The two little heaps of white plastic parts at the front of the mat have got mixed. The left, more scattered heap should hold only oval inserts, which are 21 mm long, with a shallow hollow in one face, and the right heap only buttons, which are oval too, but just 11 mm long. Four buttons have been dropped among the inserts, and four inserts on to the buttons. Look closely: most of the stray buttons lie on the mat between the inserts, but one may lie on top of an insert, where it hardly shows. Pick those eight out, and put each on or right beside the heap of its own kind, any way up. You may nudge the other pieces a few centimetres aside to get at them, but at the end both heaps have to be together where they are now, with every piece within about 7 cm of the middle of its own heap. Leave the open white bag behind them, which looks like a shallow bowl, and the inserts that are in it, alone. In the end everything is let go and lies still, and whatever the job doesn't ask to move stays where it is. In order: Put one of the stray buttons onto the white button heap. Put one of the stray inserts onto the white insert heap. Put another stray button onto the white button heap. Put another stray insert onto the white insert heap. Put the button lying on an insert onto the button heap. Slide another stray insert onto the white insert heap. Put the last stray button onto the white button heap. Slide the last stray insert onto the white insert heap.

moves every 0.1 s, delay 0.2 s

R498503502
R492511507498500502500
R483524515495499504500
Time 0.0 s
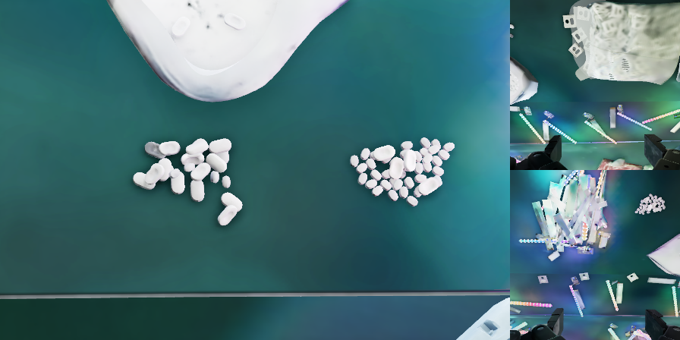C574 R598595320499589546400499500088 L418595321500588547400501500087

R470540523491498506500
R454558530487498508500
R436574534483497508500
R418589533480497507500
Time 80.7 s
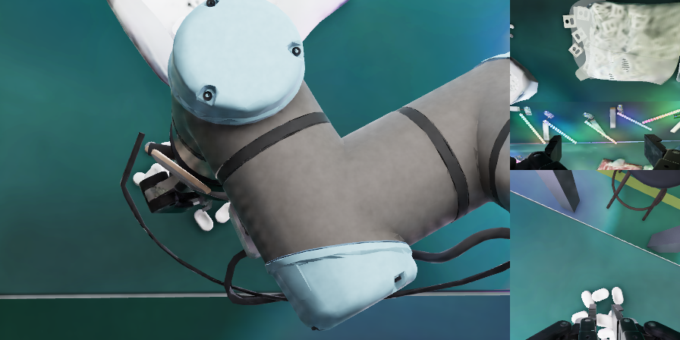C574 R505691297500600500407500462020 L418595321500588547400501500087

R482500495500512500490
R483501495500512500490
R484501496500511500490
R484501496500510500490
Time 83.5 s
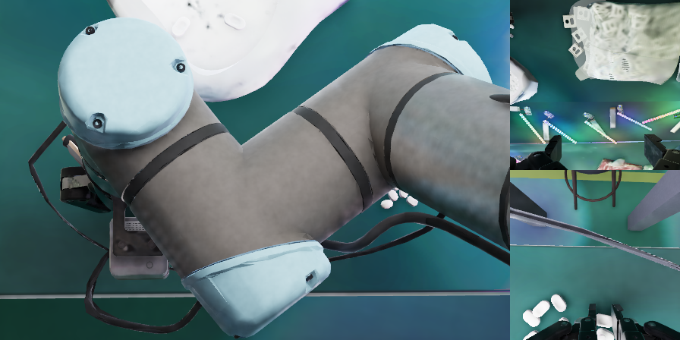C574 R491694294500600500400500499020 L418595321500588547400501500087

R499502499500501500540
R500501499500500500540
R500501499500500500540
R500501499500500500540
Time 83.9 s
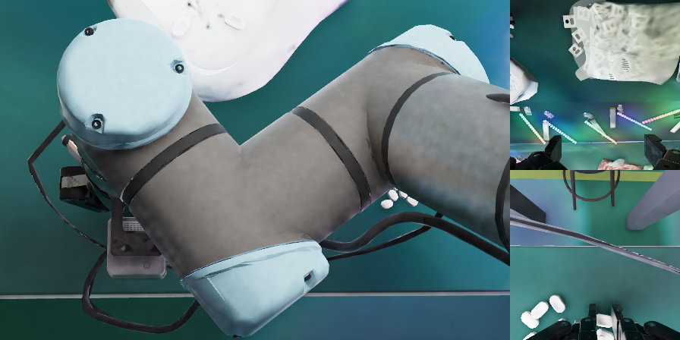C574 R490695294500600500400500500020 L418595321500588547400501500087

R500501499500500500539
R500501499500500500525
R500501499500500500510
R500501500500500500506
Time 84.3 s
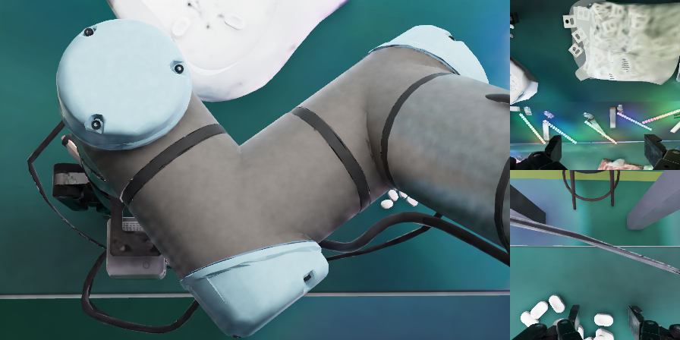C574 R490695294500600500400500500058 L418595321500588547400501500087

hold
hold
hold
R500501500
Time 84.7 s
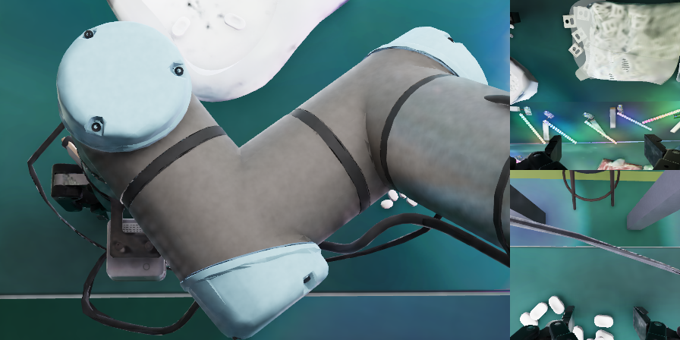C574 R490695294500600500400500500066 L418595321500588547400501500087

R501501500
R501502500
R501503500
R501503500
R500503501
R500503501
R500503501
R500502500
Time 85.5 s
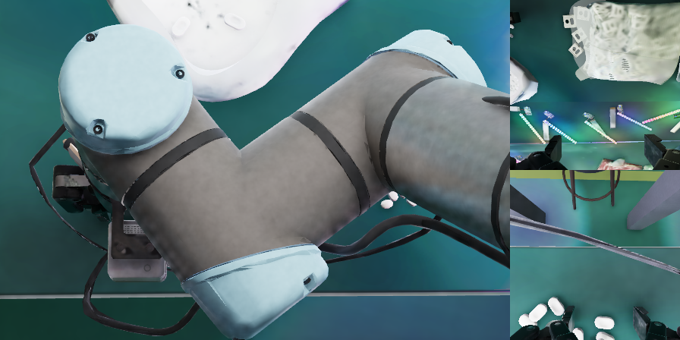C574 R490696294500600500400500500066 L418595321500588547400501500087

R500502500
hold
R500501500
R500501500
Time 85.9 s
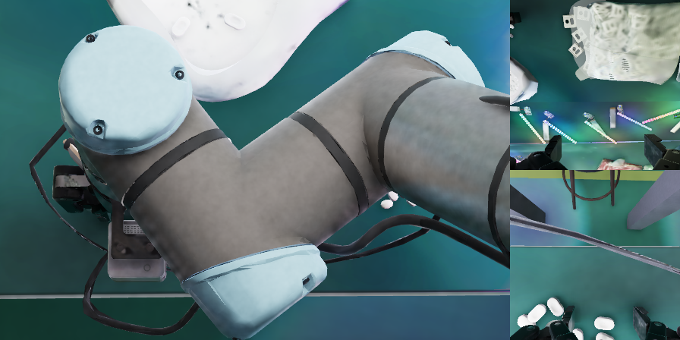C574 R490697294500600500400500500066 L418595321500588547400501500087

R500501501
R500501502
R500500503
R500500504
R500499505
R500499505
R500499505
R500499505
R500499504
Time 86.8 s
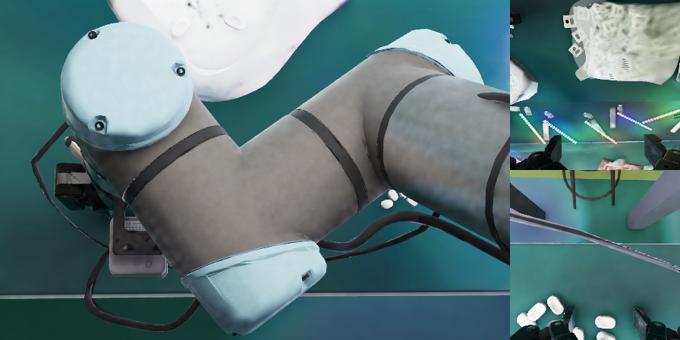C574 R491697295500600500400500500066 L418595321500588547400501500087

R499499504
R499499504
R499499505
R499499505
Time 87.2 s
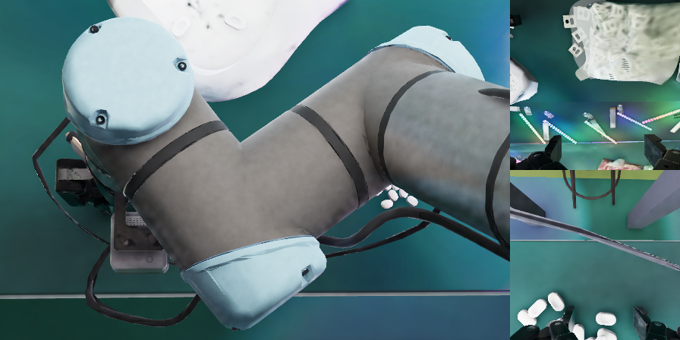C574 R491697296500600500400500500066 L418595321500588547400501500087

R499499505
R499499505
R499499505
R499499504
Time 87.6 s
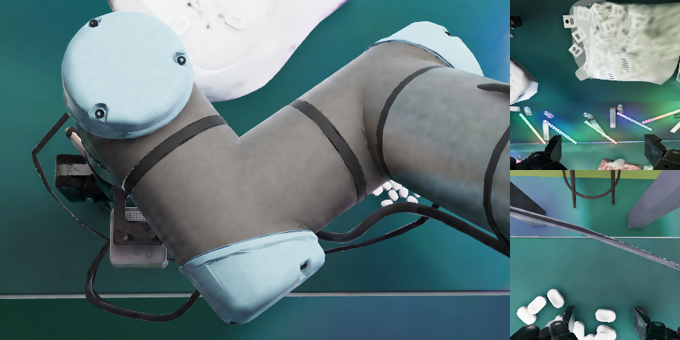C574 R491697297500600500400500500066 L418595321500588547400501500087

R499499504
R498499503
R497499503
R497499503
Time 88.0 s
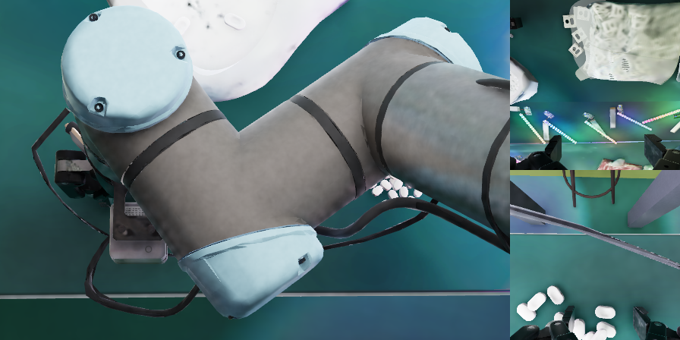C574 R490697298500600500400500500066 L418595321500588547400501500087

R497499503
R496499503
R496499503
R496499503
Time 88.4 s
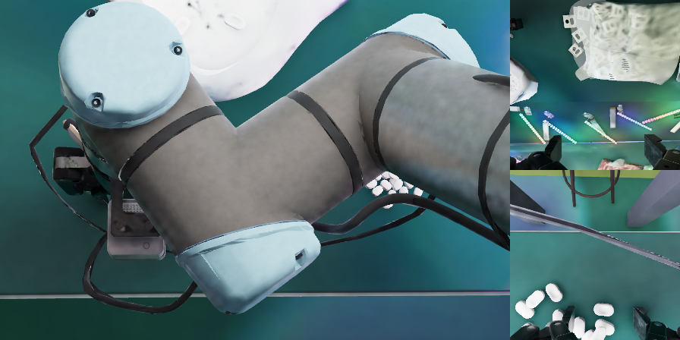C574 R490697299500600500400500500066 L418595321500588547400501500087

R496499503
R497499503
R497499502
R496499502
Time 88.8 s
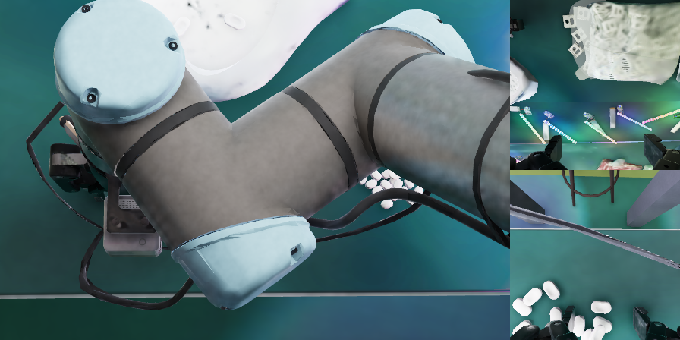C574 R489697299500600500400500500066 L418595321500588547400501500087

R496499501
R495499501
R495499501
R495499501
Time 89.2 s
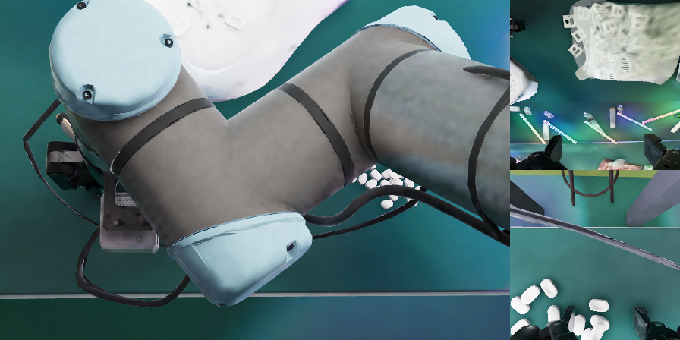C574 R489697300500600500400500500066 L418595321500588547400501500087

R495499501
R496499501
R496499501
R496499500
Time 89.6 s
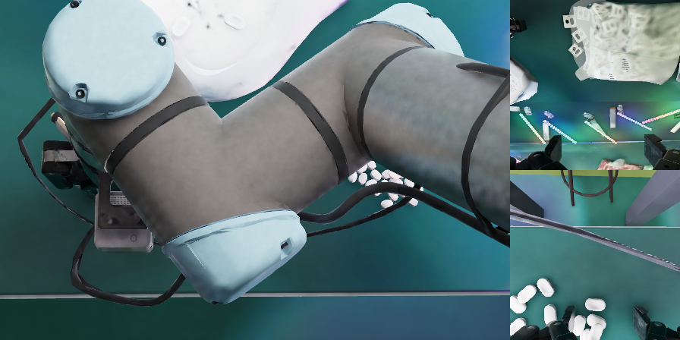C574 R488697300500600500400500500066 L418595321500588547400501500087

R498499500
R499499500
R501499500
R502499500
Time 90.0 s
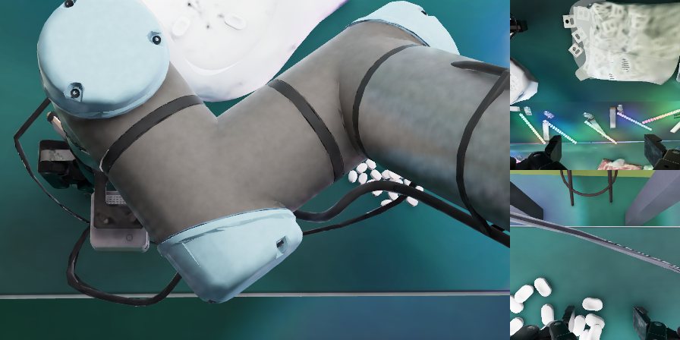C574 R487697300500600500400500500066 L418595321500588547400501500087

R503499500
R504499500
R504499500
R504499501
R504499501
R504498501
R504498501
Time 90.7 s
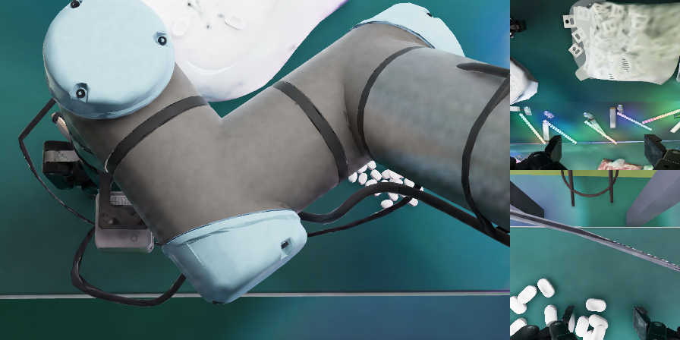C574 R488697300501600500400501500066 L418595321500588547400501500087

R504498501
R504498501
R504499500
R504499500
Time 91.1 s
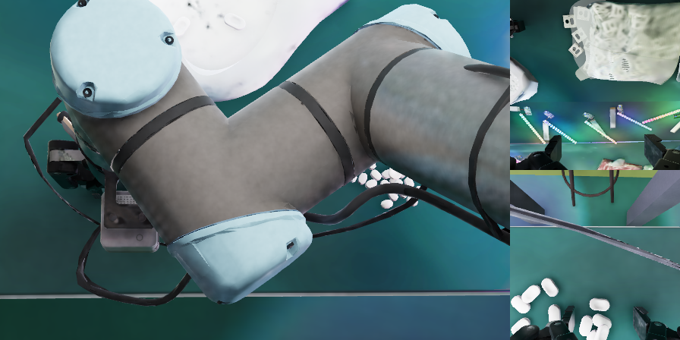C574 R489697300501600500400501500066 L418595321500588547400501500087

R503499500
R503499501
R503499501
R503499501
